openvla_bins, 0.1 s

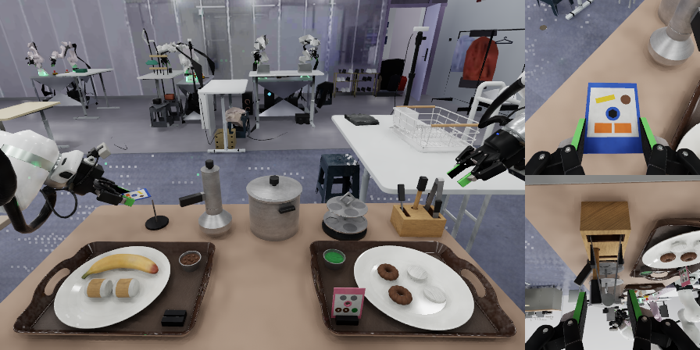R 567 8 825, -66 66 34, -5 42 -91, 52. L -411 70 867, 64 40 66, 56 34 -75, 64. Camera 555, -2 -90 -43

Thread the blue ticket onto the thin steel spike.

128 128 128 128 128 128 149 136 128 133 128 128 127 68
